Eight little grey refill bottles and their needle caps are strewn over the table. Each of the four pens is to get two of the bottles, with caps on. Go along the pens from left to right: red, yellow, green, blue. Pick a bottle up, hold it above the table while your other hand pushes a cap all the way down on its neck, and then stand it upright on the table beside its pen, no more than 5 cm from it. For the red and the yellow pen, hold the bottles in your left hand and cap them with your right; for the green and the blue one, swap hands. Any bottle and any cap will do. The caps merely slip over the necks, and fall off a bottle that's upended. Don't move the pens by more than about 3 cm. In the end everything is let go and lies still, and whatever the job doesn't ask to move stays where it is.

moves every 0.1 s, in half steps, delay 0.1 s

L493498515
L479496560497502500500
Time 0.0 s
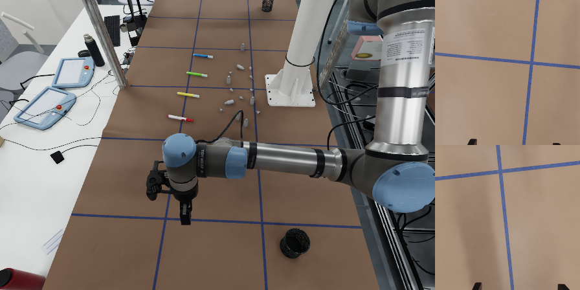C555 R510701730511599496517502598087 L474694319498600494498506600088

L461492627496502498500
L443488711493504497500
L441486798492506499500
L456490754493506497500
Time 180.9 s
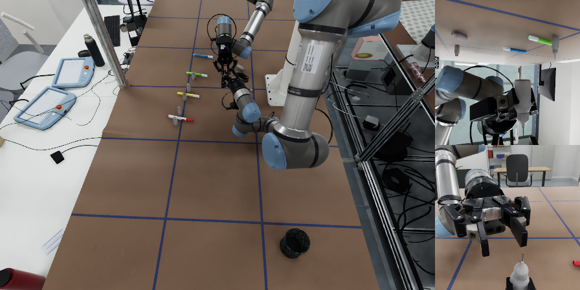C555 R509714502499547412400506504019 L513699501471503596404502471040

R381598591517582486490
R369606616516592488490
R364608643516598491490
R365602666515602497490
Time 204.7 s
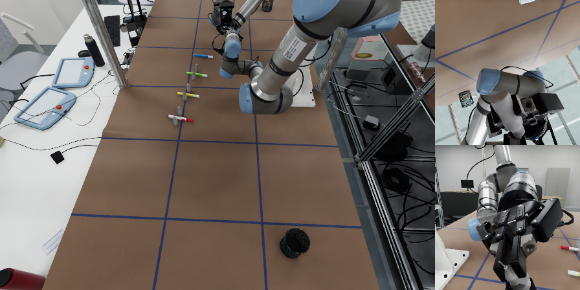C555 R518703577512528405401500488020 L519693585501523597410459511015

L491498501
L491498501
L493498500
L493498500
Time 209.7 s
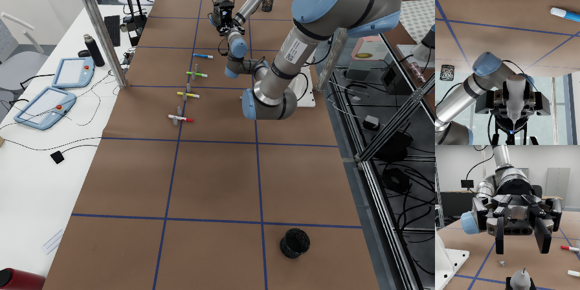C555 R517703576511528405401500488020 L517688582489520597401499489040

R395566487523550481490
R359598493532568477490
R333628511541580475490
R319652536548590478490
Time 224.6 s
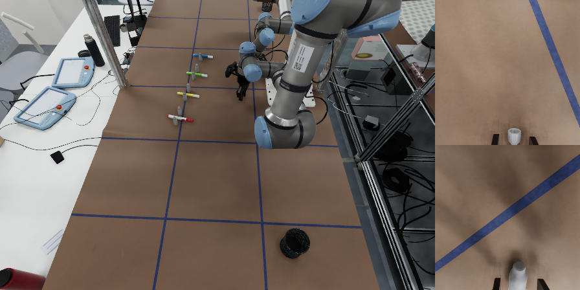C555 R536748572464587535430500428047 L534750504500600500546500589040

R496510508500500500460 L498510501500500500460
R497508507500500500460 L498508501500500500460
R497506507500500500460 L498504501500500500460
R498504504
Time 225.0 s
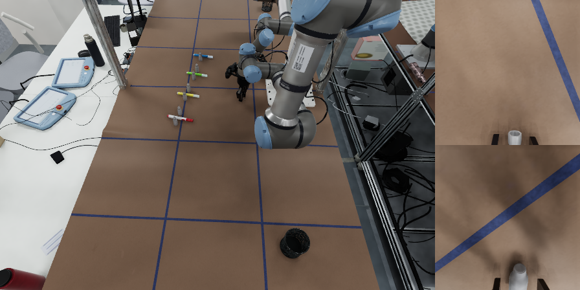C555 R536749573464587534430500428043 L535751504500600500546500589033

R498502504502502499460 L498500501500500500473
R498502504502502499475 L498500501500500500485
R500502503502500499481 L498500501500500500485
R500502503502500499481 L498500501500498500485
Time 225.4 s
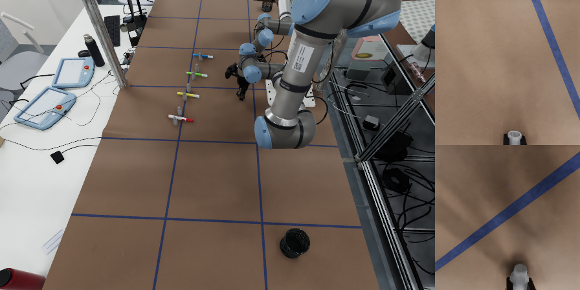C555 R536750573464587535430500428019 L535752504500600500546500589015

R501498502500500500481 L500496500
R501494502 L500492500
R501484502 L499484498
R501476502 L499474498
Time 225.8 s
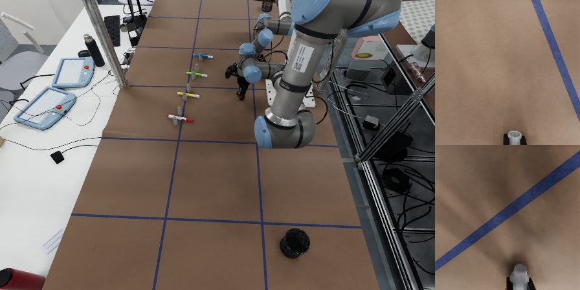C555 R536750573465587535430500428019 L535752504501600500545500589015

R502468499 L500468500
R500464497 L500464500
R500462497 L500462500
R500460497 L499462498
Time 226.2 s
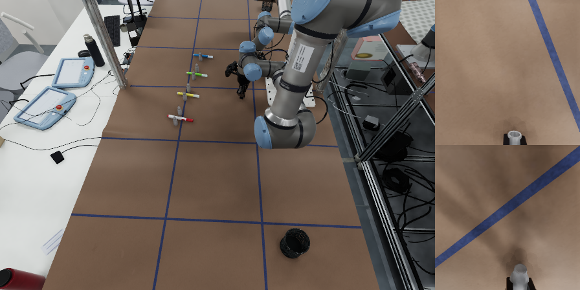C555 R536747574465587535430500429019 L535748504501600500545500589015

R500458497 L499460498
R500458497 L499460498
R500468497 L500470500
R500476497 L500478500
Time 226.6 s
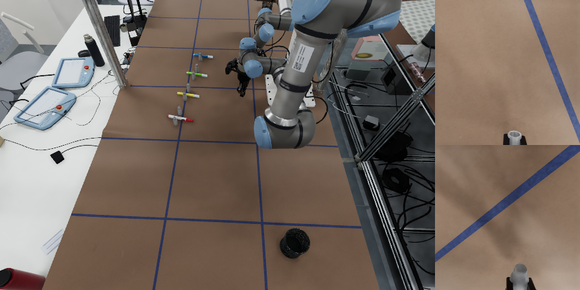C555 R536742574465587535430500429019 L535744504501600500545500589015

R500486497 L498486501
R500490497 L498492501
R500494497 L498494501
R500496497 L500496500
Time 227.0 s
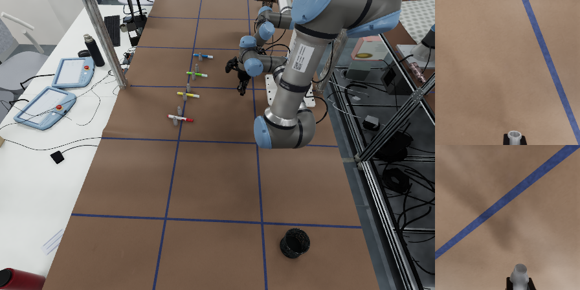C555 R536740574465587535430500429019 L535742504501600500545500589015

R500496497
hold
hold
hold
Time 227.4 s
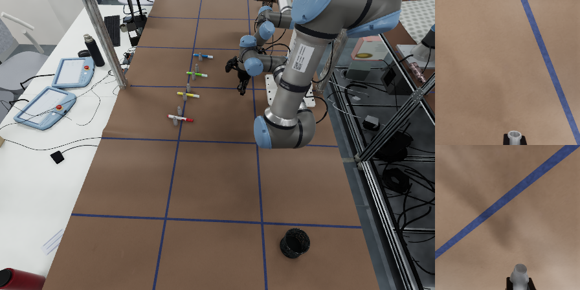C555 R536740573465587535430500429019 L535742504501600500545500589015

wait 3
R498492497490502500490 L496494505507490503490
R497484492482504498490 L494486512516480501490
R492478486472506498490 L491478519523468501490
R487476482466508497490 L489472523528462502490
R484476477463508497490 L489468525532458499490
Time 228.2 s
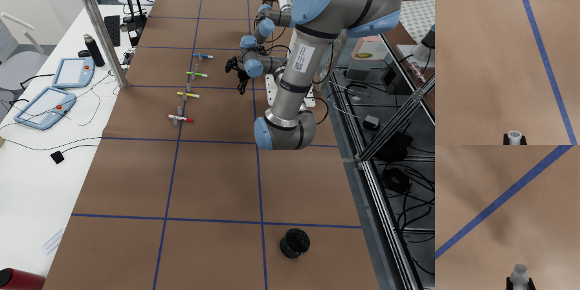C555 R535738572465589530429496430019 L534740505500600505539495592015

R481476474462508498490 L490466527533456498490
R480478472460508496490 L490466527534456495490
R480478472460508496490 L490464527533456494490
R479480471459508495490 L490464527534456493490
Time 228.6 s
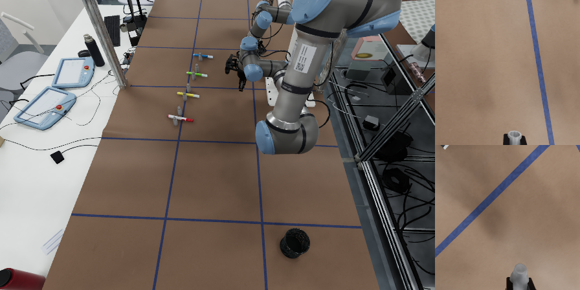C555 R533736569467593516427486433019 L533737508498598518522483596015

R479480471461510494490 L487464527533458491490
R479480468461510494490 L487464527535458490490
R479480468460510492490 L487464527533458488490
R479482468460510492490 L490466527535458487490
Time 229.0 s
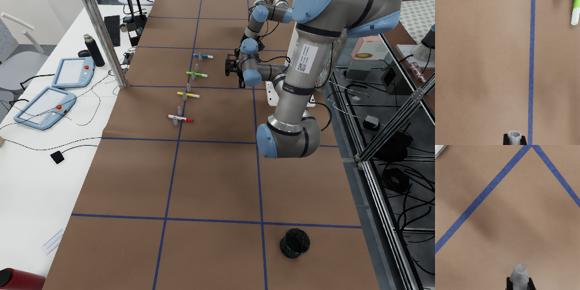C555 R531733565470595502424477439019 L531733511496595531503469595015

R478482469461510491490 L490466527534458485490
R479486471461508491490 L489466525536460484490
R479486471462508488490 L489468525534460483490
R479486471462508488490 L489466525536462482490
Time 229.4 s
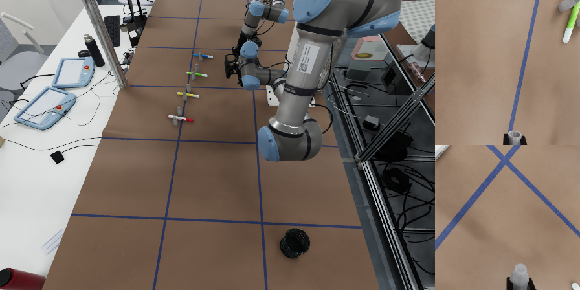C555 R529731561473595487421470447019 L530728514495590544485456588015

R479486471462508488490 L489466525535462480490
R481484470463510487490 L489466525535462480490
R481484470462510485490 L489466525535464477490
R481484470462508485490 L489468525535464477490
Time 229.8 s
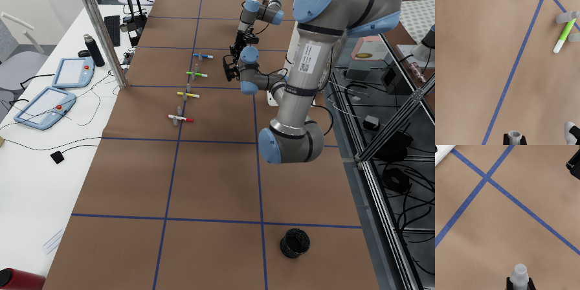C555 R526729557477593472417466455019 L528724517494583556468445577015

R481486470462508485490 L488468524534464475490
R479486471464508484490 L488468524536466474490
R479486471464508484490 L488466524535466473490
R479484471464508481490 L488466524536468472490
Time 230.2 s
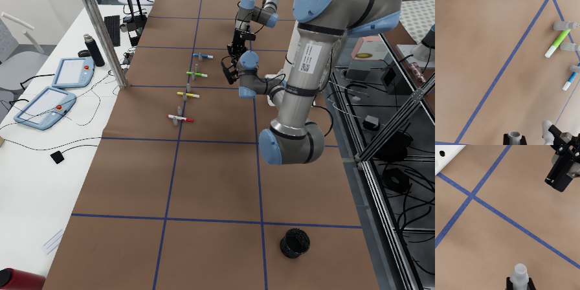C555 R524727553481589459414465463019 L527720520492574566451439563015

R479484468464506481490 L488466524536470472490
R479484468464506481490 L488466524537470469490
R481484467464506481490 L489466525537472469490
R481484467464506481490 L487464527537474469490
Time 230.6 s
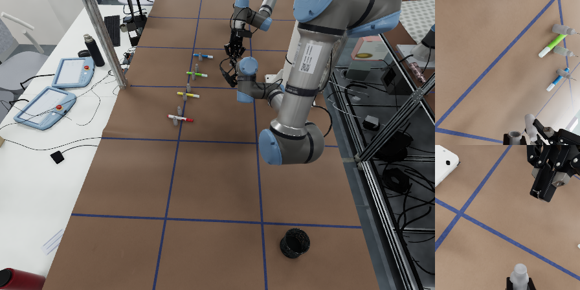C555 R522725549486583446410467471019 L526716523491565576437438546015

R482482468465506478490 L487464527535474467490
R482482468465506478490 L487464527537476466490
R482482468465504478490 L489464525537476466490
R482482468465504478490 L489464525539478465490
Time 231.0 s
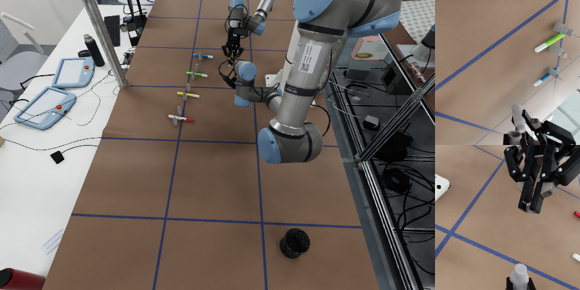C555 R520723545492575434407471478019 L524712526491554584424441529015

R482482468466504477490 L489464525538480463490
R483480470466502477490 L489464525538482463490
R483480470468502476490 L489466525536482464490
R486484478474502481490 L491472521529486472490
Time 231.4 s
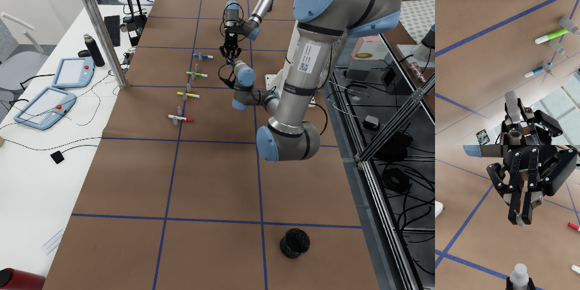C555 R518721541497565424404477484019 L523708529490541591414450513015

R488486479477502482490 L491474519527488473490
R489486481478500484490 L494476519526490474490
R490488483479500485490 L496478518524492475490
R490484480477500482490 L494474519526492471490
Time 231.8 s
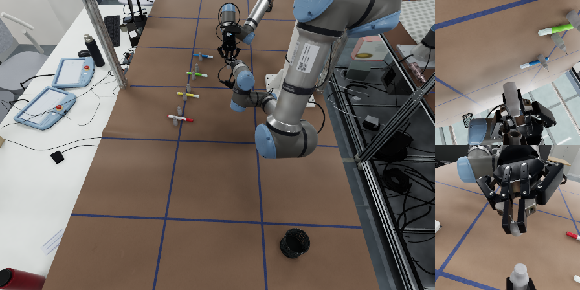C555 R516719538501557418402483487019 L522705531489531594408460503015

R491482477475500479490 L494472522529492469490
R491478474472500478490 L492468523533492464490
R490476473470498475490 L490466524535492463490
R492480479476498480490 L494474519528494470490
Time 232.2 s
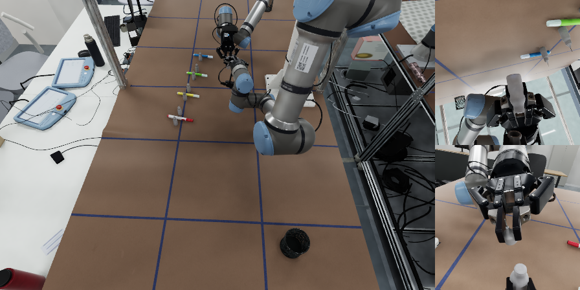C555 R515717535505548412401489488019 L520701533489521597404472495015

R494484485481498484490 L496482515519496479490
R496488491487500489490 L500490510511498487490
R497492492491500491490 L502496506505500494490
R498492494493500493490 L502498503
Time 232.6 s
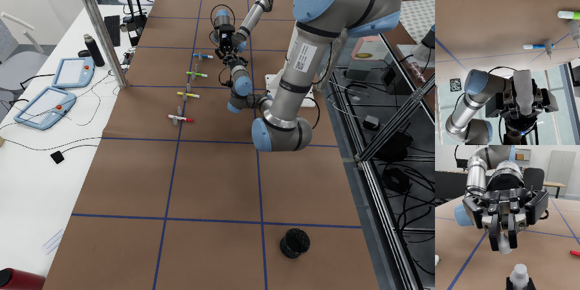C555 R515714532509539408401495488019 L520699535488514598402482491015

R498494494493500493490 L502500503
R499494496494500495490
R498494497494500495490
R498494497494498495490
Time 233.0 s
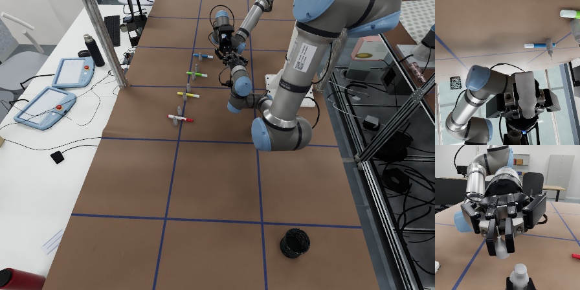C555 R515713531510536407401498488019 L520699535489513599402483491015

R498494497494498495490
R499496498495498496490
hold
hold
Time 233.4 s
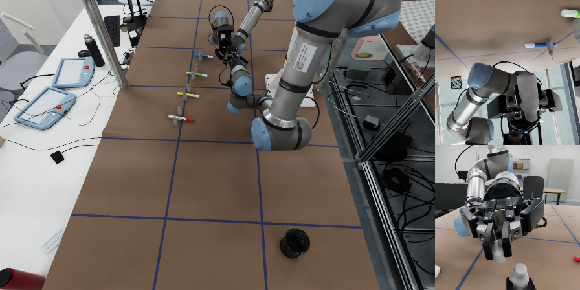C555 R515713531511533406401500488019 L520699536489513599402483491015

hold
hold
hold
hold
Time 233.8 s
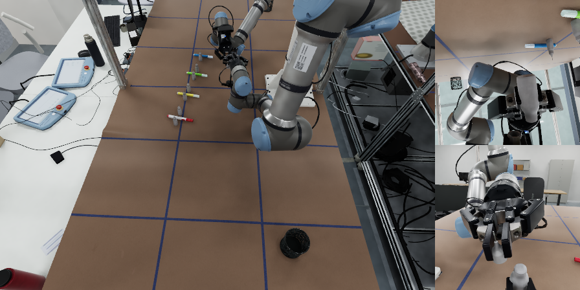C555 R515713531512532406401500487019 L520699536489513599402483491015

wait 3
L497504500498502511490
L494510499498504521490
L493516497496506532490
L490518497496508540490
L492514499497506534490
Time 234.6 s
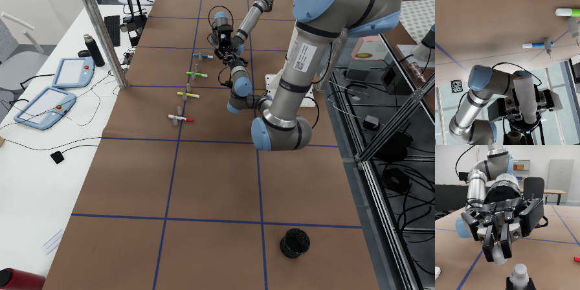C555 R514713531512533406401500487019 L520700535489513599403476493015

L489512498497506534490
L487510499496506532490
L487506499499504526490
L487504499498504518490
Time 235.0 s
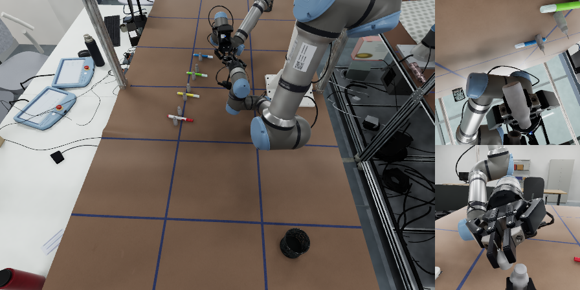C555 R514713531512533406401500487019 L519701535490513599407462496015

L486504501500502510490
L487502499
L487502499
L487502499
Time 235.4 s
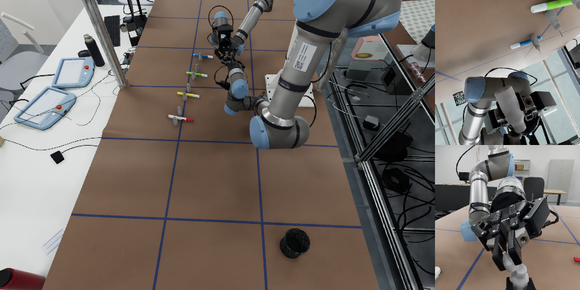C555 R515713531512533406401500487019 L517702535490513599410457497015

L490500500
L490502500
L490502500
L490502500
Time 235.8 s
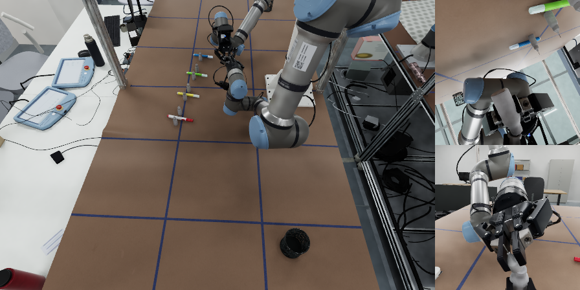C555 R514713531512533406401500487019 L516702535490513599410457497015

L490502500
L490504500
L492504499500500497490
L492506499500498493490
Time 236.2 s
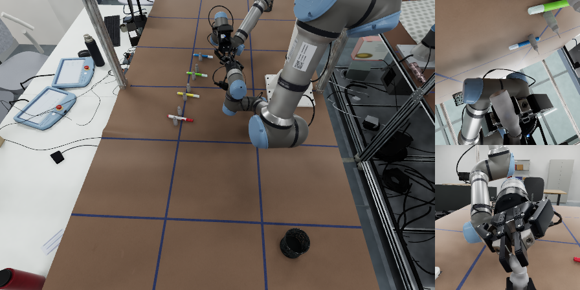C555 R514713531512533406401500488019 L516702535491513599410457497015

L490506497502496479490
L489508498503494466490
L489508498503492466490
L489508498504492458490
